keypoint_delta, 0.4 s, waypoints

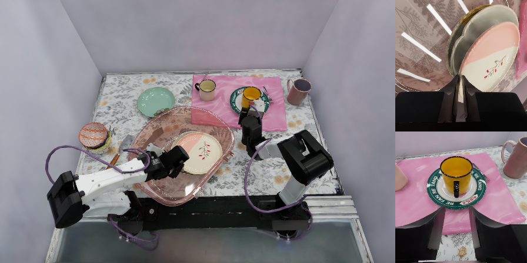R 220 850 594, 21 15 97, 98 -1 -21, 42. L -96 874 349, 6 85 52, 53 -47 71, 5. Camera 952, -2 86 51, 100 3 0

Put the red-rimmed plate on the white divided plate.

R500500500496500501504500499 L493517504463494511466488519
